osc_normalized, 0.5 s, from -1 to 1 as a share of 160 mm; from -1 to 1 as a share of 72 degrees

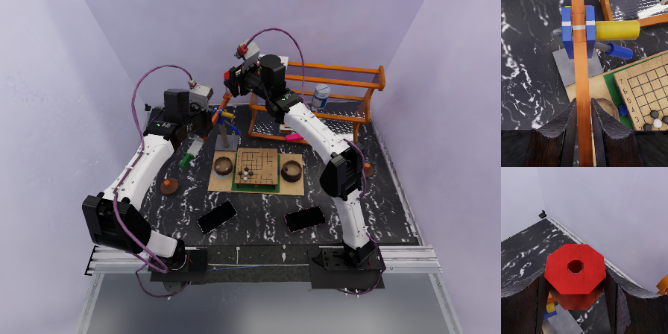R 534 98 344, 69 72 -2, 72 -69 0, 50. L 417 183 242, 76 -34 -55, -41 -91 1, 13. Camera -117 18 845, 51 3 -86, 0 -100 -4

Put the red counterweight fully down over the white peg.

[0.005, 0.009, 0.007, 0.004, -0.006, 0.002, 0.83, 0.000, 0.000, 0.000, 0.000, 0.000, 0.000, 1.00]
